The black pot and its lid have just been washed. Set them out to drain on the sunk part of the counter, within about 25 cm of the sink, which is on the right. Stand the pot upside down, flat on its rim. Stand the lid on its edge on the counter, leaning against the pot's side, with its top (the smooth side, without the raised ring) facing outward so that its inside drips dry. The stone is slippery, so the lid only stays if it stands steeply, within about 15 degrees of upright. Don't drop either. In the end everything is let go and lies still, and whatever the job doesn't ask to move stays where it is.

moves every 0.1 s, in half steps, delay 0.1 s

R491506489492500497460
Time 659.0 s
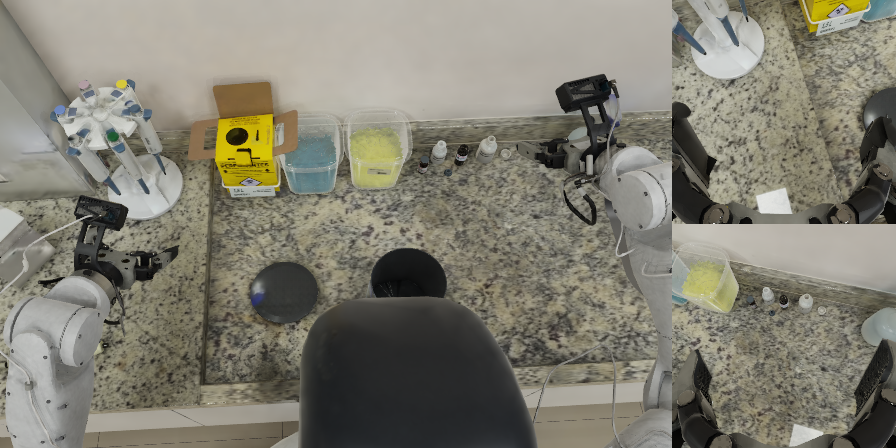C564 R586692385474556578595501530121e626702278 L415717348515559580598503480120e397726234

R482514477482500495460
R459524457469500490460
R444532440457502487461e509422521
R434532435453500487473e521372509
R453536431451502481488
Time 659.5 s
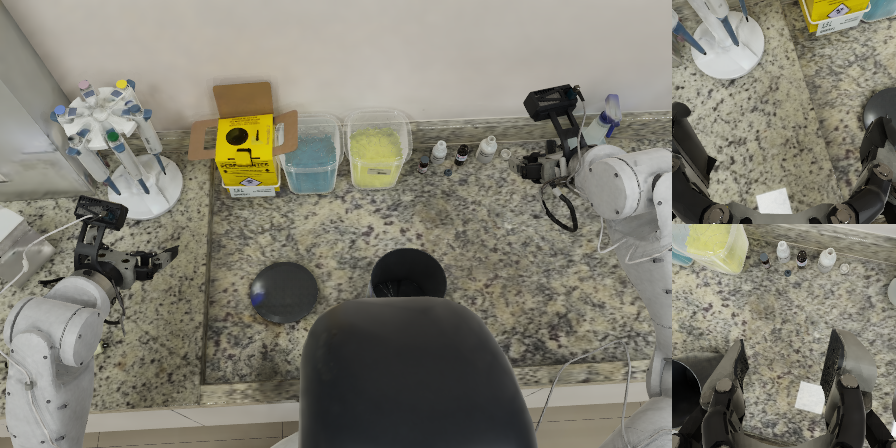C564 R577698375478576561595504529057e625692283 L415717348515559580598503480120e397726234

R453536427447504478500e491338509
R451538421443506478500e467332516
R449540418441506476500e440336522
R451540419442508474500e418348527
R457550425447506476500e414392532
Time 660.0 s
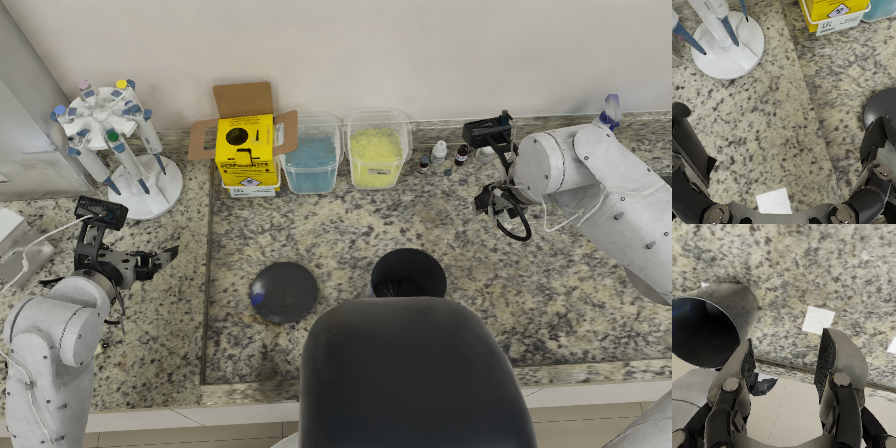C564 R563708358487596525596505529051e622663287 L415717348515559580598503480120e397726234

R460560439459504479500
R456574439463504483500
R450582439463502487500
R465564454473500490500
R478544468482500493500
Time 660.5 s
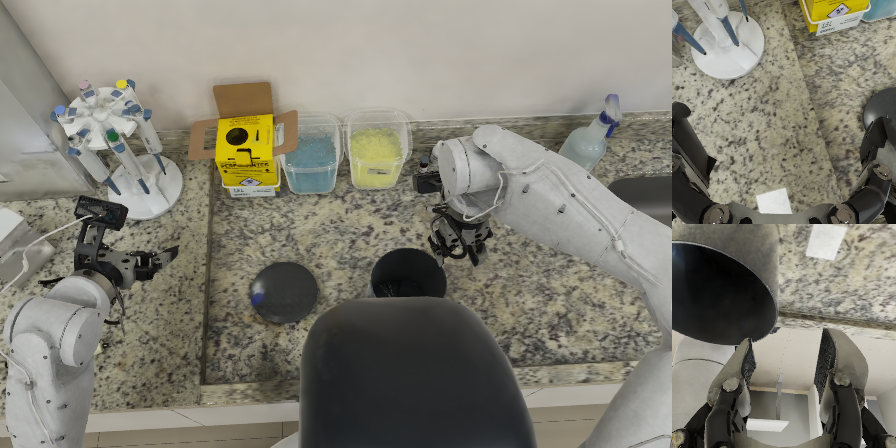C564 R550724340503599485597501524051e603649296 L415717348515559580598503480120e397726234

R489520485490500497500e475490508
R498508496e486488501
R504500504
hold
hold
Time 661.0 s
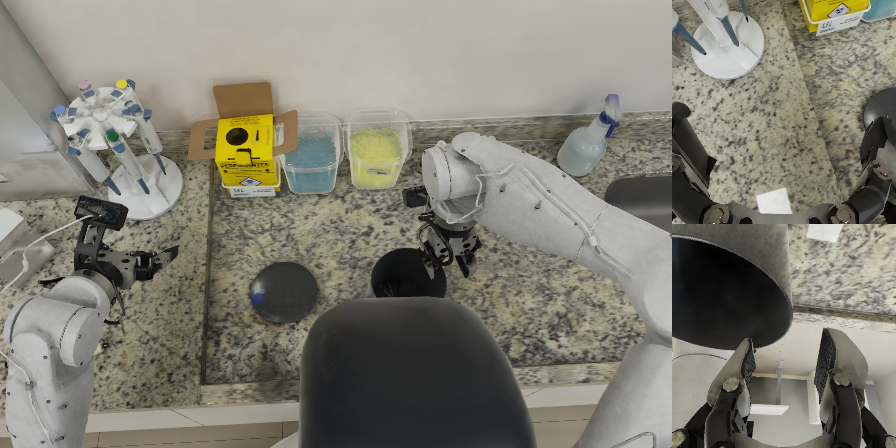C564 R547729336506597477597500524051e597648299 L415717348515559580598503480120e397726234

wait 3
R500512500
R502524502
R502542498
R502554498e487502507
R502544496e484492505
R504526496
